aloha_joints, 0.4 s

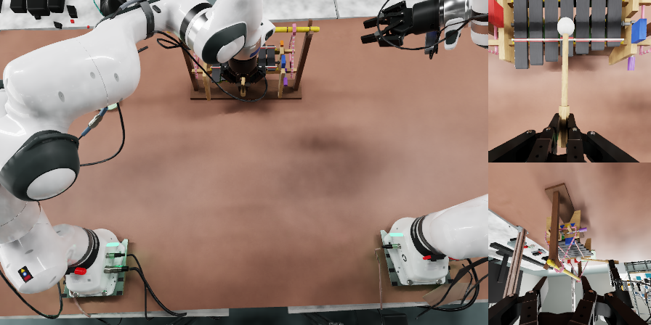R joints 18 -14 -15 -133 64 123 74, 528 -334 405, 25 80 -54, -95 30 1, 52. L joints -55 22 5 -89 1 112 -49, 444 15 291, 5 1 -100, -4 -100 -1, 15. Camera -90 16 1039, 36 1 -93, -3 -100 -2
[-0.962, 0.387, 0.089, -1.547, 0.019, 1.957, -0.853, 0.16, 0.306, -0.251, -0.266, -2.319, 1.120, 2.146, 1.300, 0.57]

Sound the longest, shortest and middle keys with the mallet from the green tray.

[-1.008, 0.073, 0.084, -1.980, 0.055, 2.075, -0.994, 0.00, 0.306, -0.251, -0.266, -2.319, 1.120, 2.146, 1.300, 0.58]
